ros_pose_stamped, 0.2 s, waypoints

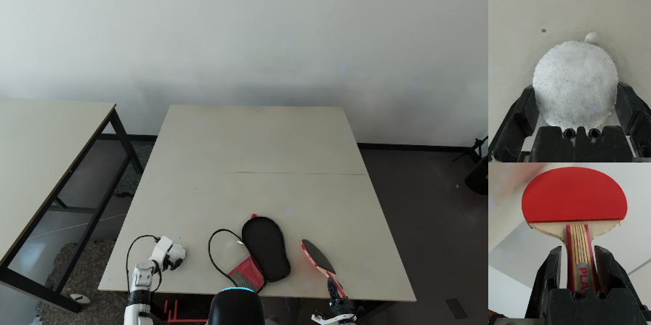R 204 -316 99, 99 8 -6, -2 70 72, 36. L 319 282 26, 61 -35 -72, -47 -88 2, 71. Camera -73 -16 1034, 67 1 -74, 1 -100 -1
right_pose: {position: {x: 0.2042, y: -0.3164, z: 0.0994}, orientation: {x: 0.256, y: 0.681, z: 0.294, w: 0.620}}
right_gripper: {position: 0.0362}
left_pose: {position: {x: 0.3187, y: 0.2818, z: 0.0264}, orientation: {x: 0.900, y: -0.222, z: 0.362, w: 0.103}}
left_gripper: {position: 0.0708}

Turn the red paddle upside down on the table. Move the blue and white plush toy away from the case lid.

right_pose: {position: {x: 0.2070, y: -0.3140, z: 0.1078}, orientation: {x: 0.091, y: 0.708, z: 0.148, w: 0.685}}
right_gripper: {position: 0.0000}
left_pose: {position: {x: 0.3179, y: 0.2872, z: 0.0253}, orientation: {x: 0.902, y: -0.217, z: 0.362, w: 0.096}}
left_gripper: {position: 0.0299}
